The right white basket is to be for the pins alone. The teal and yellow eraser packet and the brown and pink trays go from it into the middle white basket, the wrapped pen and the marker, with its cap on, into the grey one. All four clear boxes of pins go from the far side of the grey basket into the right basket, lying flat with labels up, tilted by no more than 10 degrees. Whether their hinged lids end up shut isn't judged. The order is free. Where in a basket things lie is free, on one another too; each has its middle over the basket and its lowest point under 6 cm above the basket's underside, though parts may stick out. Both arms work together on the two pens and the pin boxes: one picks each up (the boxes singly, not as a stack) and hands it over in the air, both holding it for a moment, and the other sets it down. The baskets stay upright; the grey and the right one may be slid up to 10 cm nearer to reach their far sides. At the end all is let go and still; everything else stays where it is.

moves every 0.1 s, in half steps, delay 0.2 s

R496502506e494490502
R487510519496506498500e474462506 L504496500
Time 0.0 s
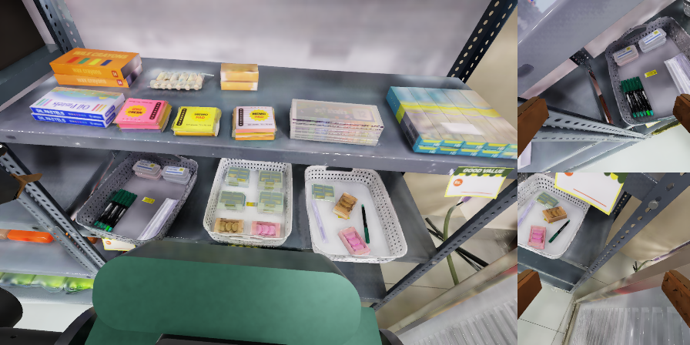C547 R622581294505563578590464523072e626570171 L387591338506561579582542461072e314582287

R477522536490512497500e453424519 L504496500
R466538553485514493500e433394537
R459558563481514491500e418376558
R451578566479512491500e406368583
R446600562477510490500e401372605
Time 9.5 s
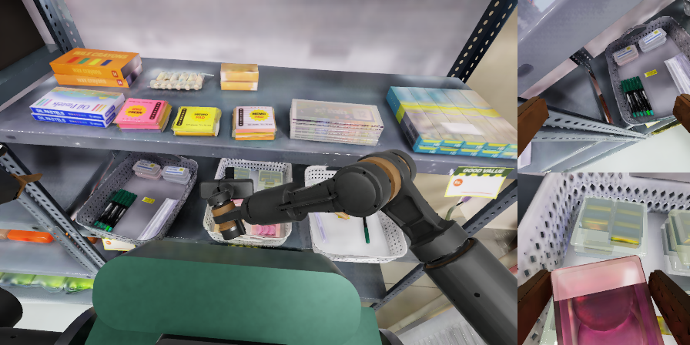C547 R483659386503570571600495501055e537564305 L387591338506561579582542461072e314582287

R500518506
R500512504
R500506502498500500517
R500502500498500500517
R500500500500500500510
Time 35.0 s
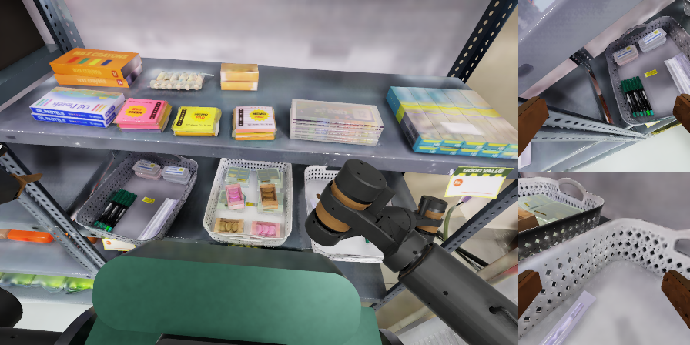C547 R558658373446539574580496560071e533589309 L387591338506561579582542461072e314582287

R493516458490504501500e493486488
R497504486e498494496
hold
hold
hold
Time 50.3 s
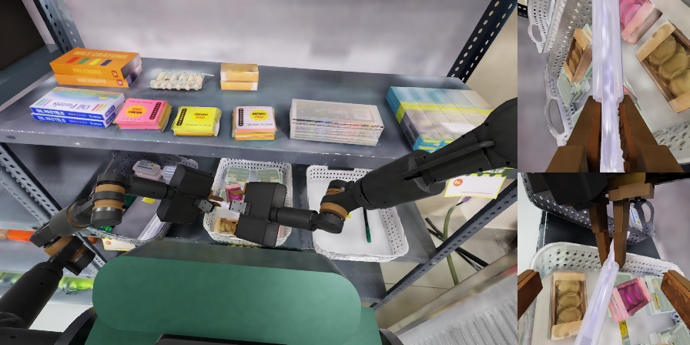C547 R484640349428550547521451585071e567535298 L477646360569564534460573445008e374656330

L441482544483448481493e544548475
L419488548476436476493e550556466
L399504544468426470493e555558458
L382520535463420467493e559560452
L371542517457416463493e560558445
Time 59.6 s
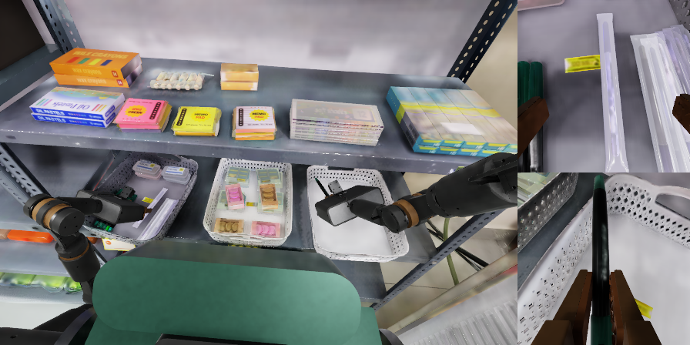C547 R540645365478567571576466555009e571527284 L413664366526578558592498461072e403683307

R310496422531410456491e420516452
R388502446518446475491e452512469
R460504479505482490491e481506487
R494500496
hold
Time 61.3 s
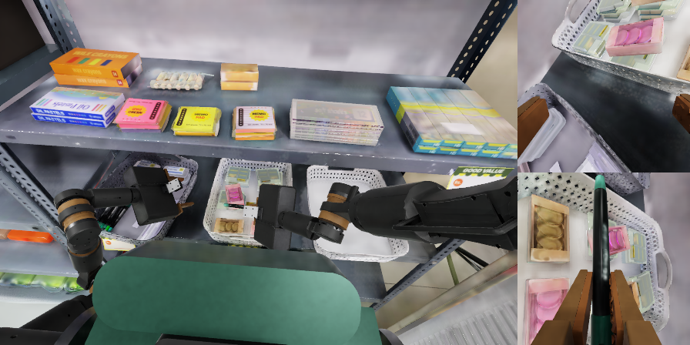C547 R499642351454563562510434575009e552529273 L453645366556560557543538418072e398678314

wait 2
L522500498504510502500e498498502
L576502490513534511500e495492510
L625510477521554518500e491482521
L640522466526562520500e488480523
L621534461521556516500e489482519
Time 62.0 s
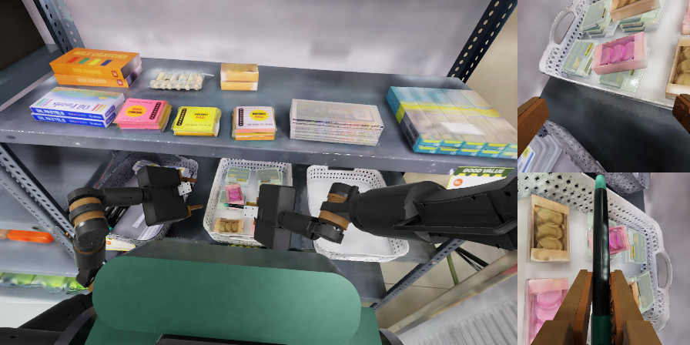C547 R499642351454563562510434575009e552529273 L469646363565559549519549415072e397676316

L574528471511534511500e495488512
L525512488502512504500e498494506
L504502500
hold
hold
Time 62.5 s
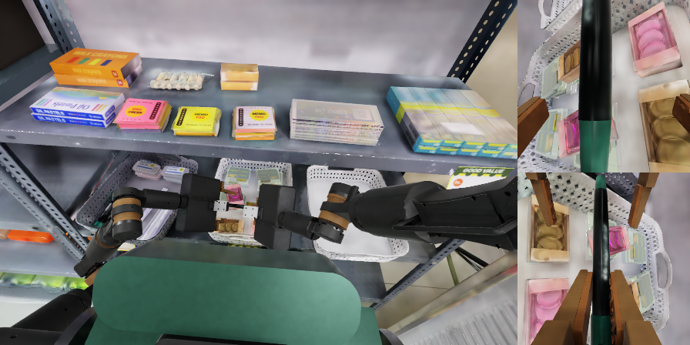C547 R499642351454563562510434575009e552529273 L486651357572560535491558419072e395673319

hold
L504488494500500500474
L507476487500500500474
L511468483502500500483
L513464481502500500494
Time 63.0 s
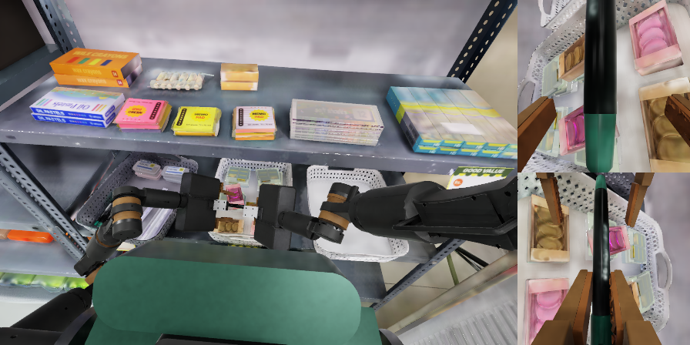C547 R499642351454563562510434575009e552529273 L486649357571561536491558419051e396672321

L507478489500500500460
L502492498500500500460
L500498500500500500463
L500500500500500500474
L500500500500500500486
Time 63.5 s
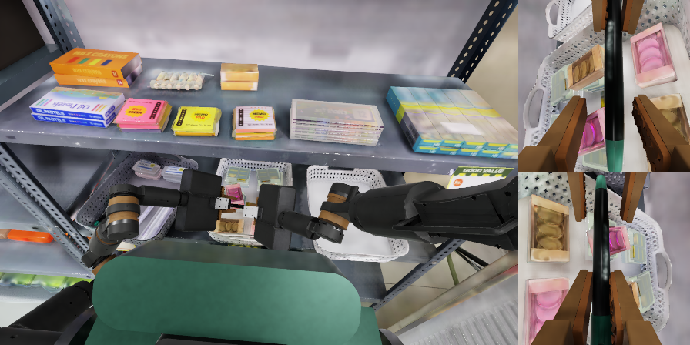C547 R499642351454563562510434575009e552529273 L488644354571561536491558419012e400669324

L500500500500500500492
L500500500500500500492
L500500500500500500492
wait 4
R500500500500498500527
R500500502500498500527
R500500502500500502520
R500500500500500500509
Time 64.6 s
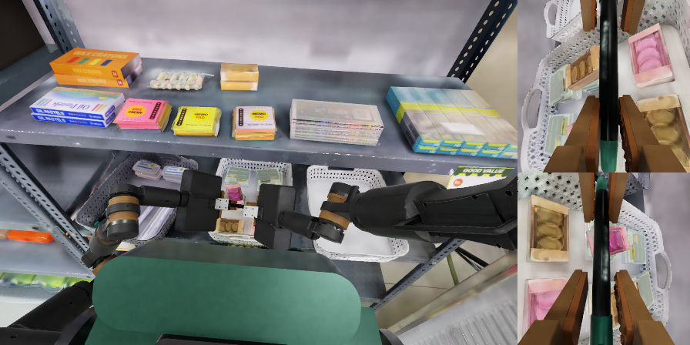C547 R499642351454563562510434575026e552529274 L488644354571561535491558419009e400669324

hold
hold
hold
R503492492500500500536
R505482484500500500536
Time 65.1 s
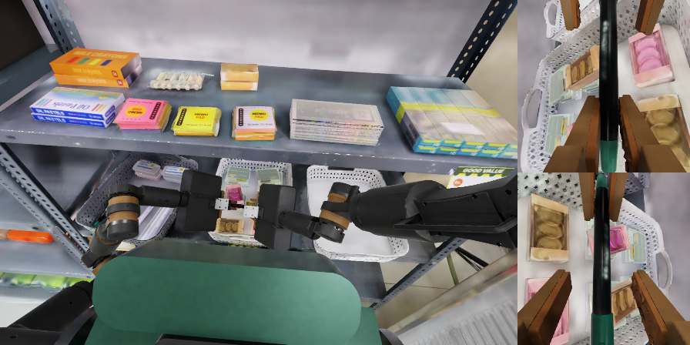C547 R499642351454563562510434575035e553528273 L488644354571561535491558419009e400669324

R507476479500500500527
R508474477500500502515
R505484488
R502496498
hold
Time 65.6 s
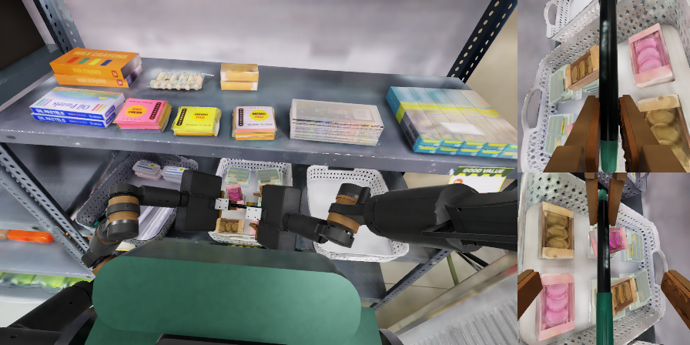C547 R501637346453563562511434575071e556526269 L488644354571561535491558419009e400669324

hold
L491498509498494498492e502502498
L460496533496478496492e503510492
L416496560489456493492e505516484
L377502575479440489492e508522477
L341514576473426486492e512526471
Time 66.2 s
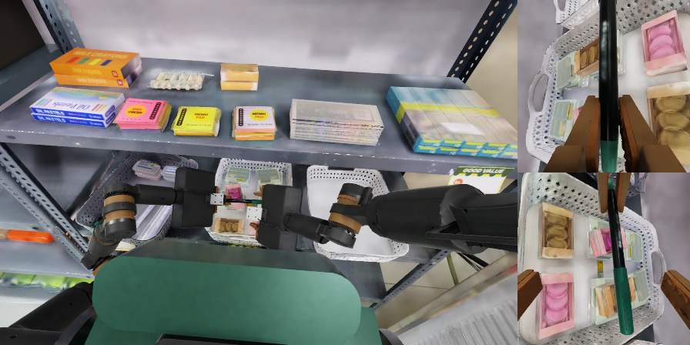C547 R501637346453563562511434575071e557525269 L478643361565560546507555417009e400671321

L316534558467416482492e511530465
L304558528458412479492e511532463
L307574498456412477492e513530463
L329580468456418479492e513526463
L362578450458428481492e510520469
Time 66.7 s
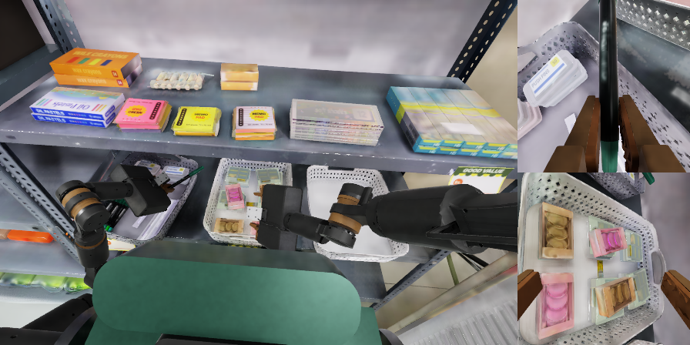C547 R501637346453563562511434575071e557525269 L423657372526574562582517445009e403679313

L404562449469446484492e508516475
L447536466481470491492e507510483
L481514485494490496492e502504494
hold
hold
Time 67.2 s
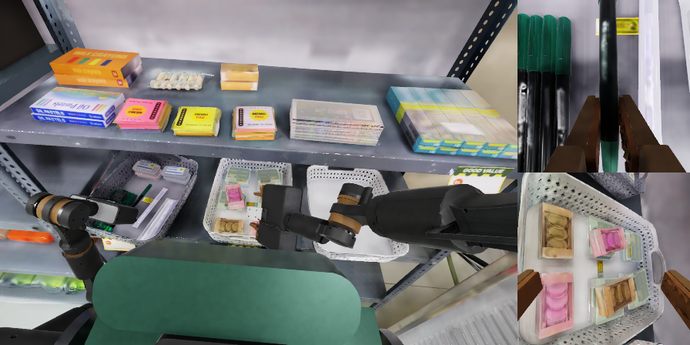C547 R501637346453563562511434575071e557525269 L405668363514584553596500474009e405683307

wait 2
L502506502
L502514502498500500492
L500518500
L500518500
L500516500498500500492
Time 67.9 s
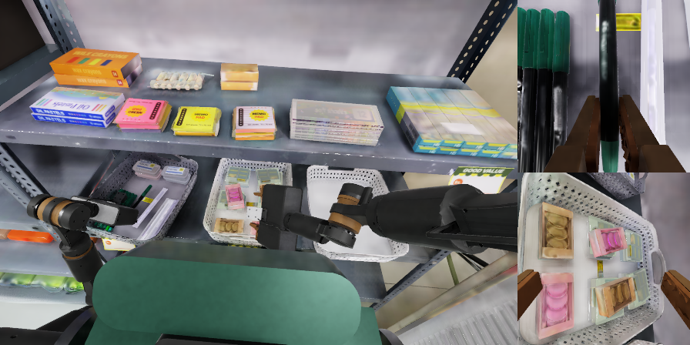C547 R501637346453563562511434575071e557525269 L405670363514584553596500474009e405684305

L500514500
L500506500500500500520
L500502498500500500520
L500500500500500500513
hold
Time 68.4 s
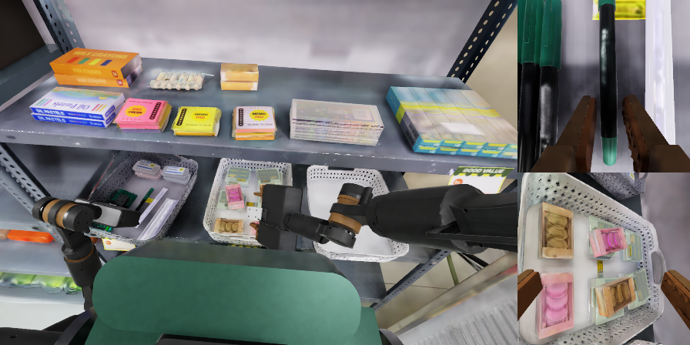C547 R501637346453563562511434575071e557525269 L405673363514584552597500474026e405685302

hold
hold
hold
L498482498502502500540
L498464496504504500540
L492450505514512493534
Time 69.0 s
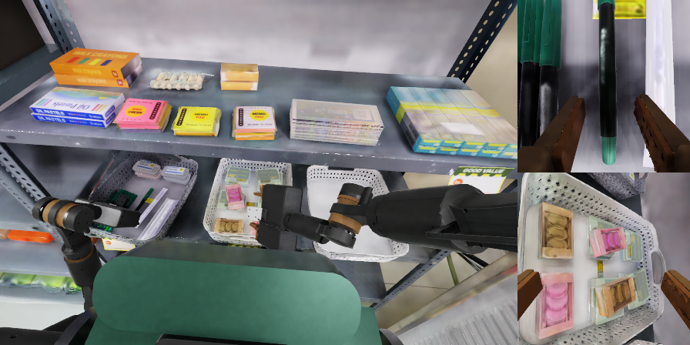C547 R501637346453563562511434575071e557525269 L405672363514584552597500474037e404685304

L489444511523518488523
L490468507516510493511
L496494502
hold
hold
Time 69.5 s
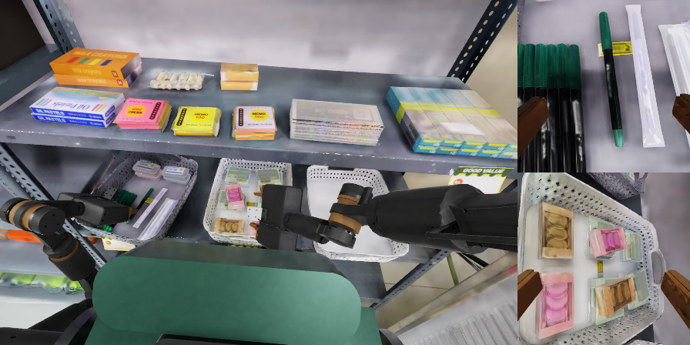C547 R501637346453563562511434575071e557525269 L403662364524577559594498465072e405681310

hold
L503498508500494498500e506498504
L512496527499482488500e524494504
L520492551498468476500e544492503
L527492568496456468500e562486503
L532494578496448466500e576482500
L534496582498444466500e586478494
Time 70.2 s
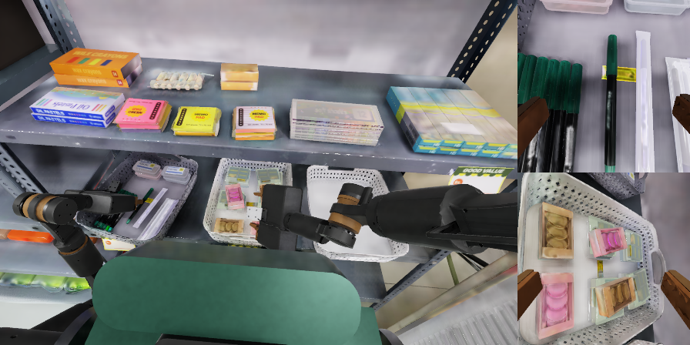C547 R501637346453563562511434575071e557525269 L406661374521574564598482488072e413680309

L534498578498446470500e585476490
L535496568498450476500e583472488
L536496557501456480500e577472484
L535494546503466486500e565476483
L528494532503474492500e547480487
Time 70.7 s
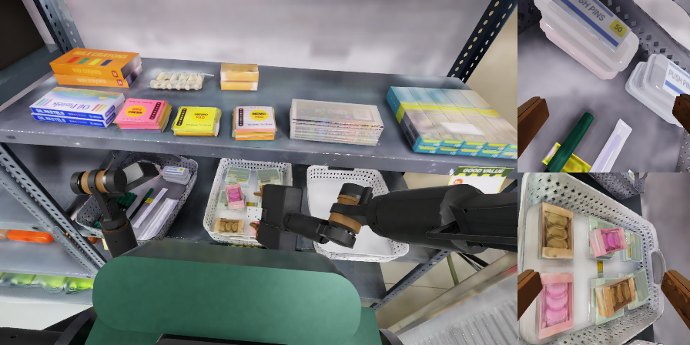C547 R501637346453563562511434575071e557525269 L415659396504570571581457539072e433673308

L519494517502486496500e527488490
L508498505e510494497
hold
hold
hold
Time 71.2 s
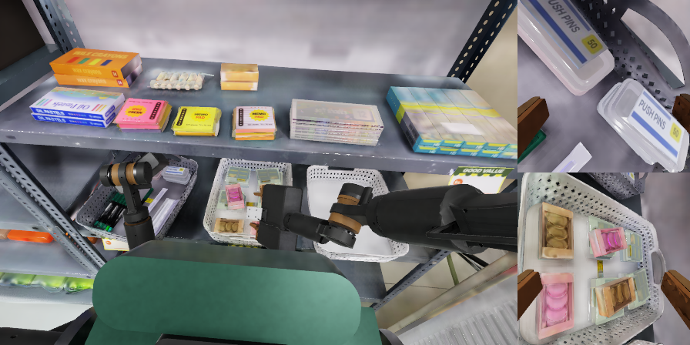C547 R501637346453563562511434575071e557525269 L418659399499569572576454545072e441670306

hold
L496502502498496502500e502498502
L487510511492488507500e507490508
L478516522487478513500e513478517
L472514526483470519500e518470525
L474506526482468523500e520462531
L478492526484470529500e520458531
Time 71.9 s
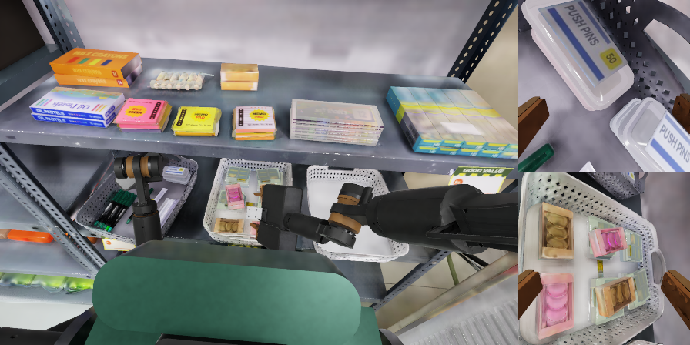C547 R501637346453563562511434575071e557525269 L412662403480575564571466562072e443666309

L486476523490474531500e520458527
L493470521494478529500e518462521
L501470518496486524500e513470517
L503478512497494516500e509482509
L502492504e504492504
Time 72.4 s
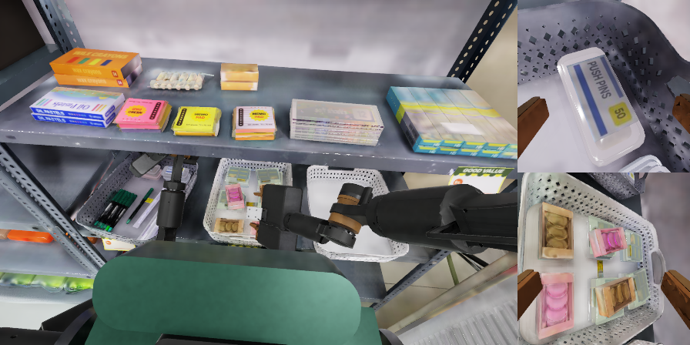C547 R501637346453563562511434575071e557525269 L408656409447570548560490580072e448658315

hold
hold
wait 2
L500510498500492500500
L500522494498486502500
L498526496498488502500
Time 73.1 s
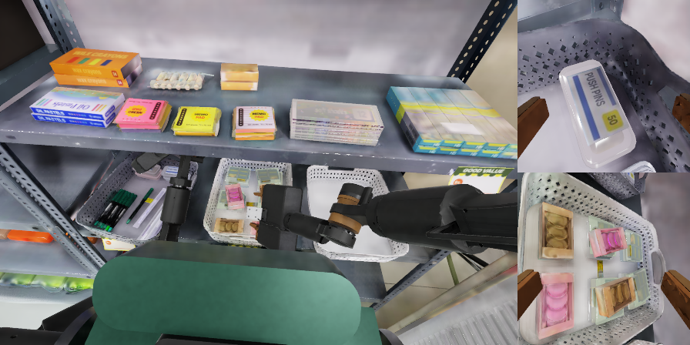C547 R501637346453563562511434575071e557525269 L409656409444569546557492582072e448656316

L494526498498490502500
L494524500498494502500
L494524502500496500500
L494522502
L492518503
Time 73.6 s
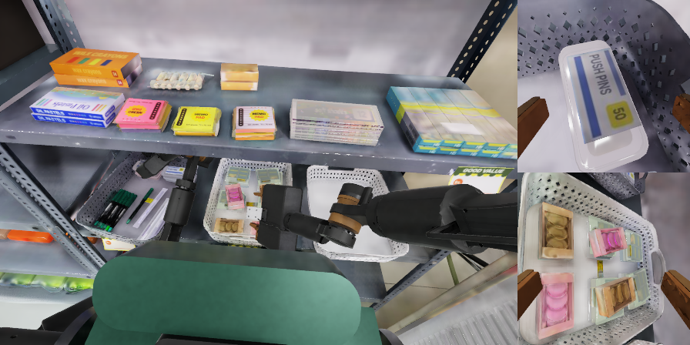C547 R501637346453563562511434575071e557525269 L408662409440568541550493586072e448657316

L494512502
L496508500
L498504500500498500460
L500502500500498500460
L500500500498500500468
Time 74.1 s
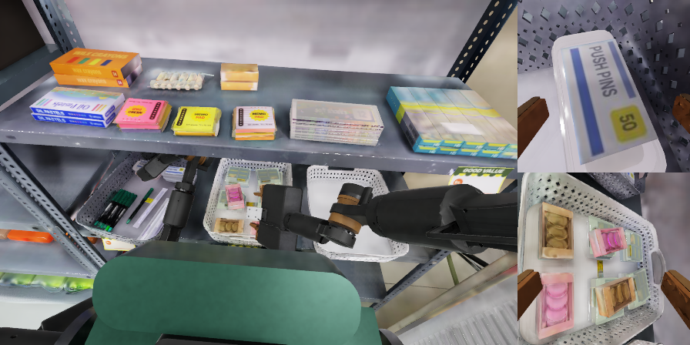C547 R501637346453563562511434575071e557525269 L407666409439568540550493587062e447658315

L500500500500500500480
L500498502500500500486
L500500500498500500486
L500500500500500500486
L502486498502502500490
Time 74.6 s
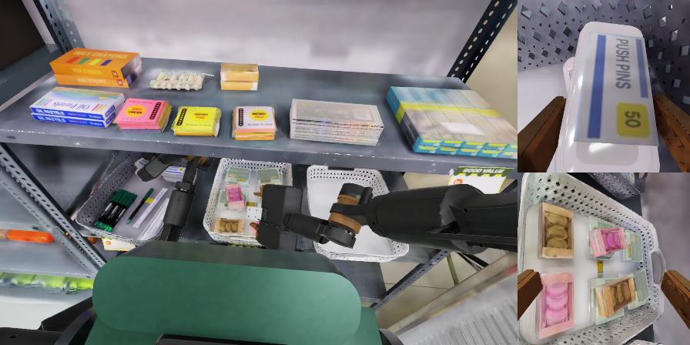C547 R501637346453563562511434575071e557525269 L407666409439569540549494587045e447658315

L504472498502504500490
L500460502504514502490
L494448504508522501490
L488450505510524499490
L487456509510528499490
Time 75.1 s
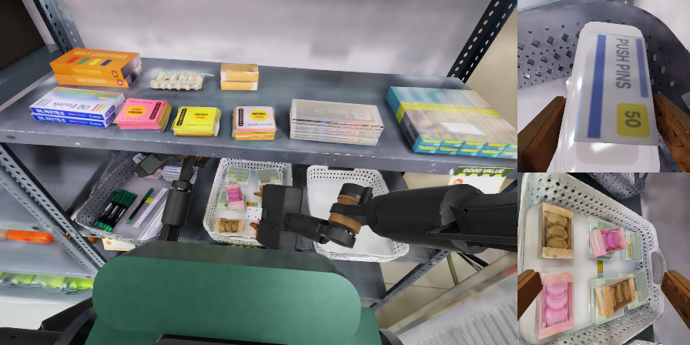C547 R501637346453563562511434575071e557525269 L406657409442566548557491581045e447658315

L492478505506516500490
L498496498
hold
hold
hold
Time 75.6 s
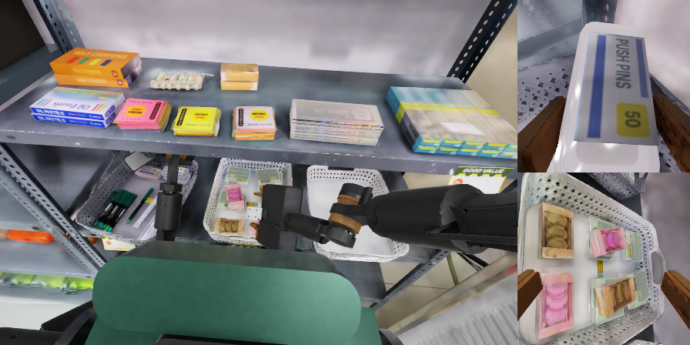C547 R501637346453563562511434575071e557525269 L404651410449564558567488573045e447660313

L502502500500504498490e498502500
L506506496498514498490e492512495
L513506491498528498490e485522489
L527502486500542496490e481532481
L541496479504552500490e476538476
L552488476508558503490e476540472
L558482470511558507490e476538472
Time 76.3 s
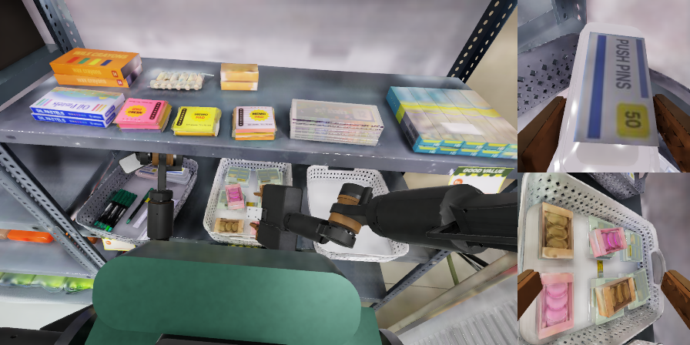C547 R501637346453563562511434575071e557525269 L411651408471565571587486548045e444665310

L560478468513554509490e478532472
L552478470513542509490e482526477
L532488478509526507490e489516485
L511496491502510502490e496506494
hold
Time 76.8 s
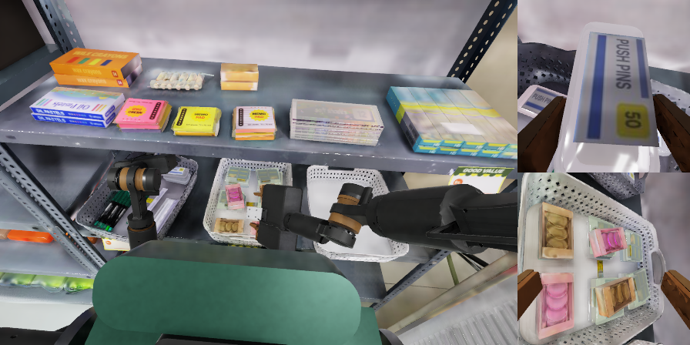C547 R501637346453563562510434575071e557525269 L425647401500556583599491506045e439672304

hold
hold
hold
L508500499500504502490e500502498
L524502496500514504490e500502498
L544502493498526506490e500500498
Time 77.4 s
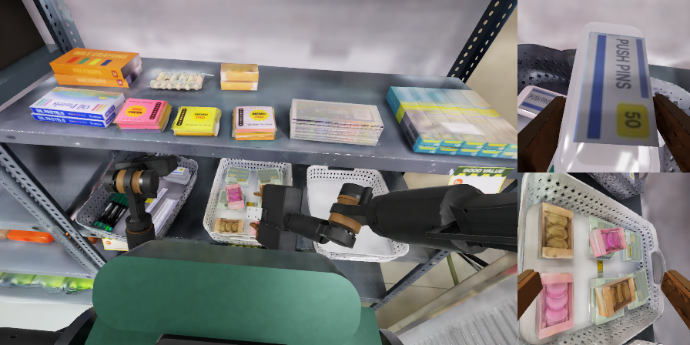C547 R501637346453563562510434575071e557525269 L426646400501557582599491505045e439673304

L565502487499538510490e500500500
L581500480501548514490e500500500
L594498471503556516490e500500500
L603494460507564518490e500500500
L606492448511570519490e500500500
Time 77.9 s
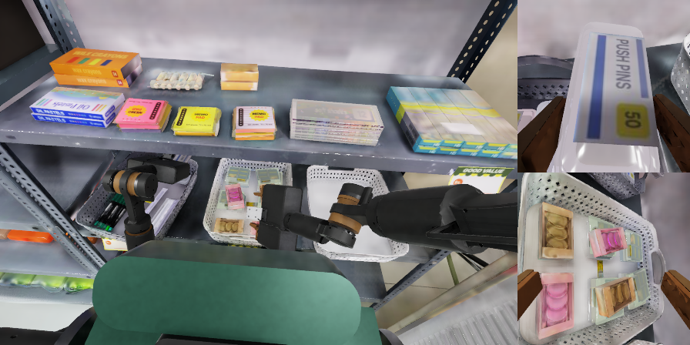C547 R501637346453563562510434575071e557525269 L449647394531558575591504459045e439672304

L604490438515572519490e500500500
L599486429519572519490e502500500
L592486419523572518490e502500500
L582486414527570516490e500500500
L570486415527566514490e500500500
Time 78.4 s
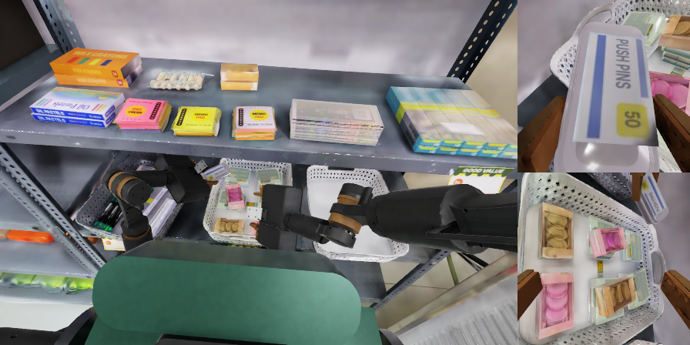C547 R501637346453563562510434575071e557525269 L476644375566556550540530414045e439672304

L558488418527562512490e500498502
L545488427525554508490e500498502
L532492438521542507490e500500500
L521494454516530505490e500500500
L512496473510518501490e500500500
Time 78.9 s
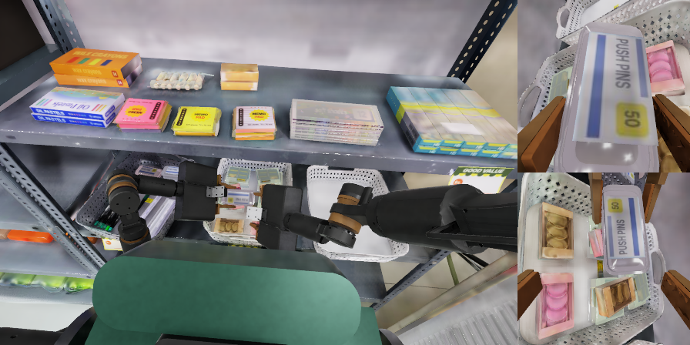C547 R501637346453563562510434575071e557525269 L489642356579555526493551414045e439672304

L503498492504506500490e500500500
hold
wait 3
R498504504500500502500e501502512
R495514518497496512500e512510551
R498528530493492521500e527524594
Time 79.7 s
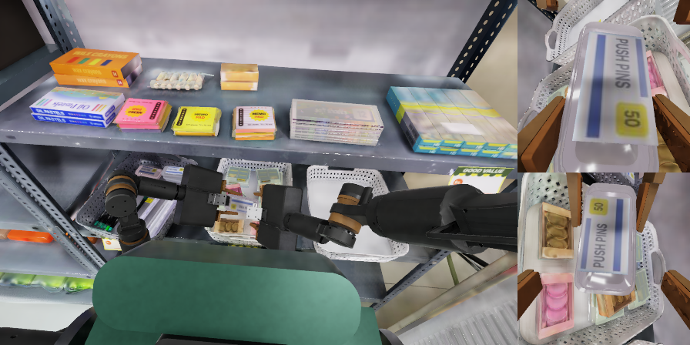C547 R500637347452562562510434574071e558527273 L490641353581554522487554417045e439672304

R506540534494494525500e532536612
R512544529494496523500e530542604
R511534517495498512500e521532567
R505514508e508514525
hold
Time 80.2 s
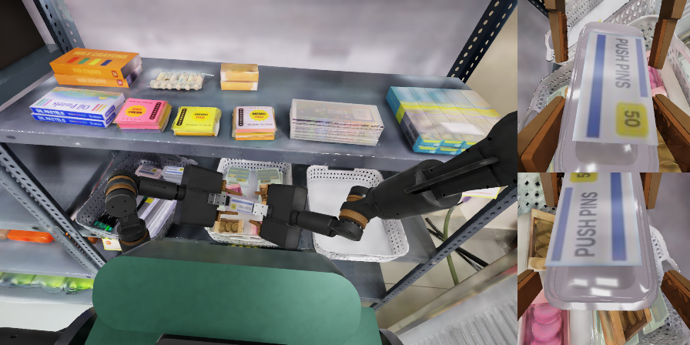C547 R502646354438555556518440578071e563532291 L490641353581554522487554417045e439672304

hold
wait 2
R496490494
R491482489
R487474485
R485472483
